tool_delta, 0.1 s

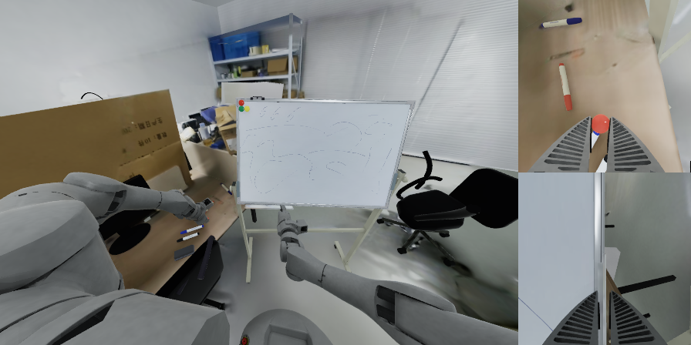R 78 680 590, 0 36 93, -8 93 -36, 15. L -395 755 599, -11 87 48, 71 40 -58, 25. Base. Head 12 36. Camera 674, -5 58 82, 100 8 0

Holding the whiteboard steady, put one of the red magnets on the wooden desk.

R500500500500500500492 L504504509499500499490 B500500500
